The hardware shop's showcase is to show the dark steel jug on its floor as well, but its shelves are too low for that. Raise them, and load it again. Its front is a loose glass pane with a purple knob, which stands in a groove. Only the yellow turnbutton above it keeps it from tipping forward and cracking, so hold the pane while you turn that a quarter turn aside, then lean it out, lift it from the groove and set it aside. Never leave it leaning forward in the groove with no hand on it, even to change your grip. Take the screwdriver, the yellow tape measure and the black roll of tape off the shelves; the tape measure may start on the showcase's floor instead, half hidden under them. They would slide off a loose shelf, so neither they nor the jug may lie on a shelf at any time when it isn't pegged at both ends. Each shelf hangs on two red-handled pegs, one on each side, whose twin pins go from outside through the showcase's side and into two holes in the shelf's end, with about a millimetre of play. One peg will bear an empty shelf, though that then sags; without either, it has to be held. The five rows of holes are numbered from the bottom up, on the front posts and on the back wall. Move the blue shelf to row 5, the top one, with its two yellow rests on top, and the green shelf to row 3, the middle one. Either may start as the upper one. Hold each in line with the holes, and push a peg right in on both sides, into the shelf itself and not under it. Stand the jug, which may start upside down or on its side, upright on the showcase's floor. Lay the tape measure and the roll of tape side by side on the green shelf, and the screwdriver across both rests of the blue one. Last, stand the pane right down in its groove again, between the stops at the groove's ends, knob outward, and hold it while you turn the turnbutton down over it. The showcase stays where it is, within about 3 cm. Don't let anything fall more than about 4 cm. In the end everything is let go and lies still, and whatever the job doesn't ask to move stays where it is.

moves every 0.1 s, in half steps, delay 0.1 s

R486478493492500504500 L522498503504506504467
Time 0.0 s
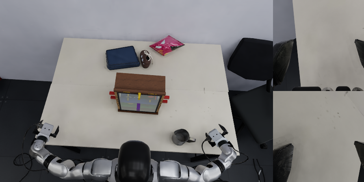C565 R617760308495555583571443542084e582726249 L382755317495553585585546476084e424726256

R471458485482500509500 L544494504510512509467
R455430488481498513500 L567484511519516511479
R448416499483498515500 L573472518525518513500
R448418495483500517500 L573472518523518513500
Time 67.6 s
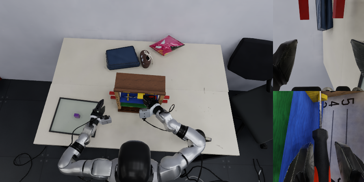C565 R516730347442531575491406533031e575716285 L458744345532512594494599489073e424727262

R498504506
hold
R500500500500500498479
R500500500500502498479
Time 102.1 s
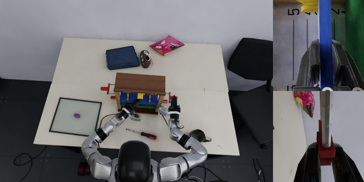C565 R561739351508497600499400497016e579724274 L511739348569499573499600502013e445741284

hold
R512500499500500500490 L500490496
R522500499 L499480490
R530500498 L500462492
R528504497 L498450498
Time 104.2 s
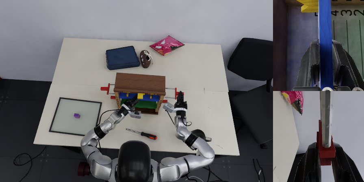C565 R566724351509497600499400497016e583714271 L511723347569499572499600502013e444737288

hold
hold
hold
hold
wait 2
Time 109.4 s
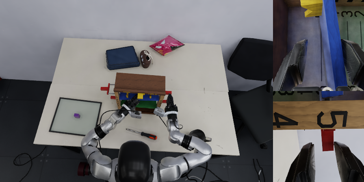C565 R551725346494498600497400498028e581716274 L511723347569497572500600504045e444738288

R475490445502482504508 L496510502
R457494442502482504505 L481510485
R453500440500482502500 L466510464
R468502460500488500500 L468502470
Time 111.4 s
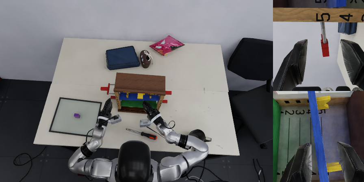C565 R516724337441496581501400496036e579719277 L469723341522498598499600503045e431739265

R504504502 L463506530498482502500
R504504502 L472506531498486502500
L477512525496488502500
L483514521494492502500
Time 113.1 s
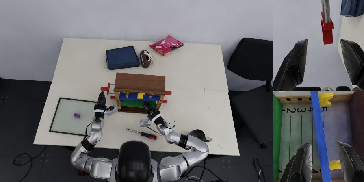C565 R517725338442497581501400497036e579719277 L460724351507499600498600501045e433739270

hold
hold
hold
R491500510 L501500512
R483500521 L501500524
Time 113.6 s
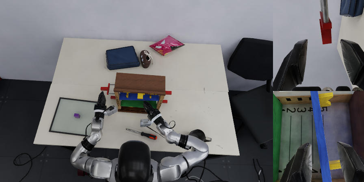C565 R517725338442497581501400497036e578720278 L460724351506500600498600501045e433739271

R476500533 L502498536
R474504537 L504500540
R481504527 L503502528
R483504523 L503504524
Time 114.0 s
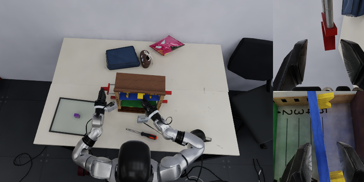C565 R513725344442497582502400497036e575722282 L460724357506499600497600501045e435739275

R483502521 L505502522
R477498523 L505498524
R483498519 L505498520
R491498510 L505498512
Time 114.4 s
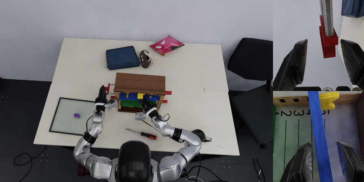C565 R511726347442497582501400497036e572722285 L460724360506500600497600500045e436738277

R494498502 L504496506
R494498498 L504496502
R494496498 L504494502
R494496498 L504492502
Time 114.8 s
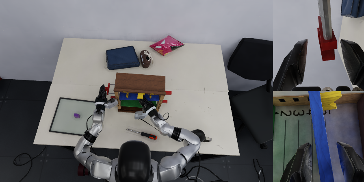C565 R511726348443497582501400497036e571722286 L460725361505500600497600500045e436738278

R494496498 L504494502
R496496498500498500464 L502494500502502498460
R496496500500500500464 L502496500502502500460
R498498500500500500478 L500498500502500500470
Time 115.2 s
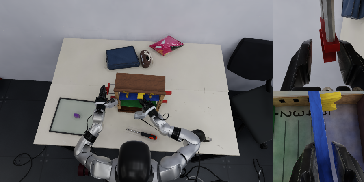C565 R510725348442497582500400497019e571722286 L461724361506499600498600501024e436738278

R498502498498500502487 L498500500500500500485
R498504498498498500487 L498502500500500500485
R498504498498498500487 L498502500500500500485
R498504498 L494496500
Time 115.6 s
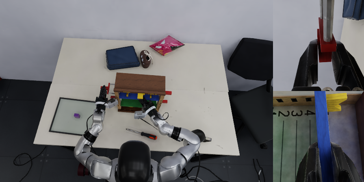C565 R510725348443497582500400497014e571722286 L461724361507499600498600502016e436738278

L490492499498496500490
L492492498
R500498498 L496494498
R500494498 L498494500
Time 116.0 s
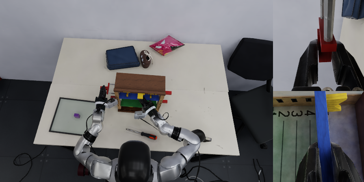C565 R510725348442497582500400497014e571722286 L460724361506500600498600500016e436738278

R500490498 L498492500
R500486500 L498494500
R500486500 L498494500
R500486500 L498494500
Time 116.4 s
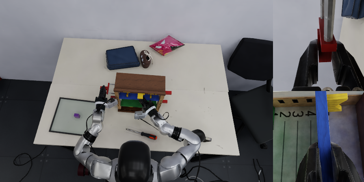C565 R510725348442499581500400498014e571722286 L460724361506500600498600500016e436738278

R500488500 L500494500
R500488500 L500494500
R500488500 L500496500
R500488500
R500488502
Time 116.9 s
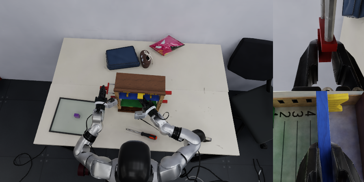C565 R510724348442499581500400498013e572721286 L460723361506500600498600500016e436738278

R500492502
R500492502
R500494500
R500494500
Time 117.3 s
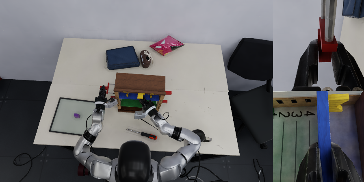C565 R510724348442498581500400498013e571721286 L460723361506500600498600501016e436738278

R500494500
R500496500
R500496500
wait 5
R498498502502502502514 L506502500500502502507
L510502499
R500500502500502500496 L516504499
R502508502496502498487 L520504499
R502508502496502498492 L518506497
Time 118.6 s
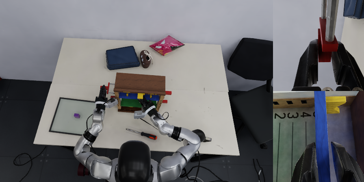C565 R509723348442496581501400497017e571721287 L461723361506499600497600501016e436738279

R502506502 L518506497
R502504500 L520506497
L520506497
L520506497
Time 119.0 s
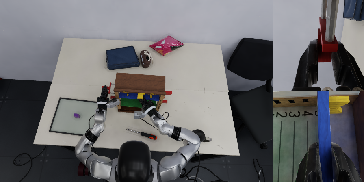C565 R510723348443498582501400498014e571721287 L463723361506499600497600501016e437738280

L522506497
L522506499
L524506499
L528506497
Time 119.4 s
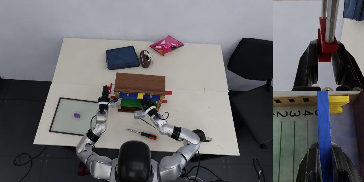C565 R510723348443498582501400498013e571721287 L465723361505499600497600501016e439739281

L524504497
L522506497
L524506497
L522506497
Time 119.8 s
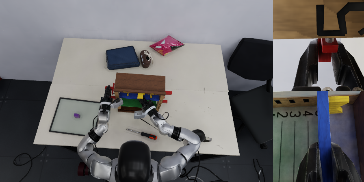C565 R510723348443498582501400498013e571721287 L468723361506499600497600501016e440739282

L522506497
L522504497
L522506497
L522504497
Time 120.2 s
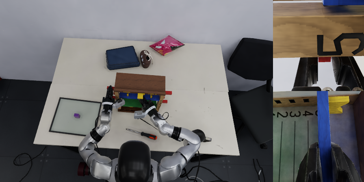C565 R510723348443498582501400498013e571721287 L470723360506499600497600501016e441740283

L524504497
L524506497
L518504497
L516504497
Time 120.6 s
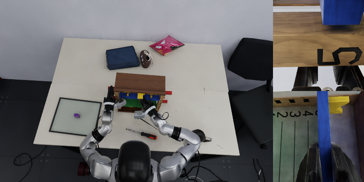C565 R510723348443498582501400498013e571721287 L471723360504499600497600501016e443740283

L516504497
L516504497
L516504497
L516504497
L516504497
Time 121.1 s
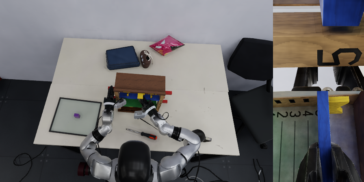C565 R510723348443498582501400498013e571721287 L471723360503499600497600501016e443740284

L516504497
R498500500500500500513 L516504497500504502514
R498500502500500500513 L516504497500504502513
R511500481500500500508 L495504482500500500508
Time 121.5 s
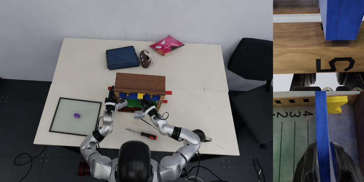C565 R510723348443498582501400498022e572721286 L474723360506499600496600502024e443740283

R524502463 L478504465
R537508444500504500500 L474508459
R539508438502506502500 L474504461
R545526448502518502509 L483518475500496500507
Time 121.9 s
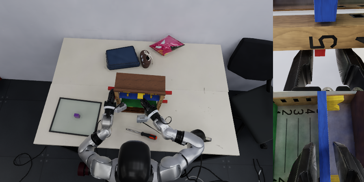C565 R514724341443498582501400498026e575721282 L472724355508500600496600501027e440741279

R548538460502530500509 L485528483502494500507
R555554477500538500505 L490554493500492500500
R559560487500540500500 L496576494498492498500
R560558495500538498500 L496588496498492500500
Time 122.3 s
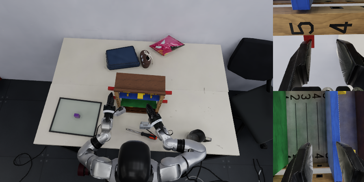C565 R524732334462497592502400497034e577726275 L471732351505499600497600501034e441745274

R554554495500536498500 L498590496500492500500
R546548496500530496500e489540473 L498578496498494502500
R544548496498528496500e486540469 L500582494498494502500
R546546498500528496500 L500586494
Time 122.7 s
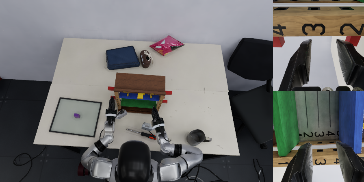C565 R531739333478497597501400497034e575733272 L471743351502497600497600503034e444749270

R542540498500526498500 L500586494496494500500
R548548496500530498500 L500556494
R554554495500534498500 L500530494
R542544494498526498500 L500516494
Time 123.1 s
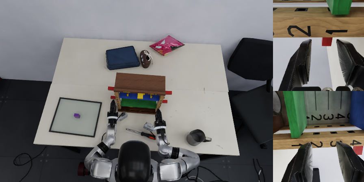C565 R540747333497496600500400496034e572739267 L471753351499497600497600503034e448752268

R522526495496514498500 L500514494
R506514494 L500514494
R508520510496506500500 L500514494
R513526523496508500500 L500510496
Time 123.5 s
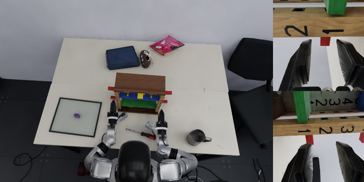C565 R543749333504495600499400495034e570741266 L471754351499498600497600502034e448752268

R511524521496506500500 L500506498
R511524519496506498500
R511522517496506498500
R509522518496506500500
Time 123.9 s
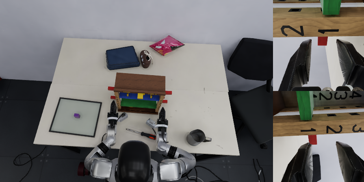C565 R546751337509495599499400495034e569742267 L471754350499499600497600501034e448752267

R509520514494504500500
R507520512494504500500
R505518512
R505520510496504500500
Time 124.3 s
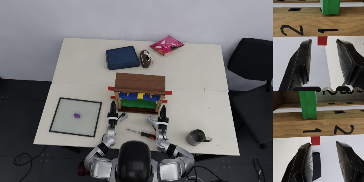C565 R548753340513495599499400495034e567743268 L471755350499499600497600501034e448752267

R505518510
R502516506
R500512502
R496510498
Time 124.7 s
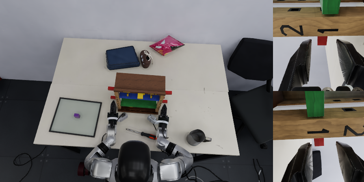C565 R549754342515495599499400496034e566743269 L471755350499499600497600501034e448752267

R496510496
R496510496
R496510496
R496510496
R496508496
R498508496
R500504498
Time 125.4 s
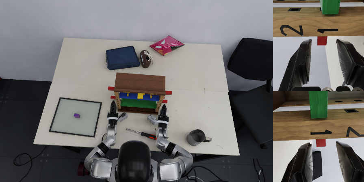C565 R548755342514496599499400496034e566743269 L471755350499499600497600501034e448752267

hold
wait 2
R503500516 L499500516
R504500530500502500500 L498500530
R506500530 L498498530
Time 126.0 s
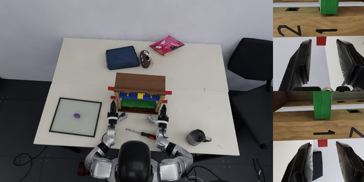C565 R548755343514497599499400497034e566743270 L471755351499499600497600501034e448752268

R505498526 L495496526
R507498524 L497496524
R505496524 L497494524
R505496522 L497494522
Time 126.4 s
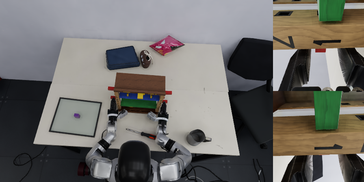C565 R549756347515497599499400497034e565743273 L471755356499500600497600500034e449751272

R505496520 L497494520
R503496520 L499492520
R503496518 L499492518
R503496512 L497492512
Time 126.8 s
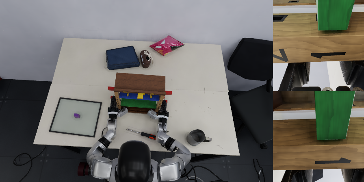C565 R549756351515497599499400498034e564742274 L471756359499500600497600500034e450751274

R504494508 L496492508
R502494506 L498490506
R502492504 L498490504
R502492504 L498490502
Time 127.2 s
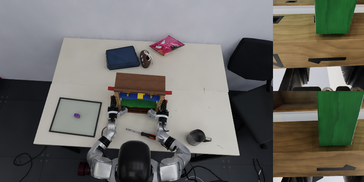C565 R550756351515498599499400498034e564742275 L471756359499500600497600500034e450750274

R502492502 L498490502
R502494500502500500466 L498490502502500498467
R500496500500500500466 L498492502502500498467
R500496500500500500480 L498492502502500500480
R500498500500500500485 L498498500500500500486
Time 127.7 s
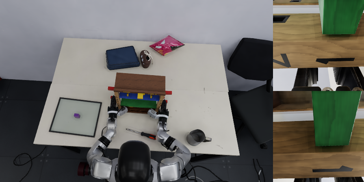C565 R550756351515498599499400498016e564742275 L471755359499499600498600501016e450750275

R500498500502500500485 L498498500500500500486
R500498500502500500485 L498498500500500500486
hold
hold
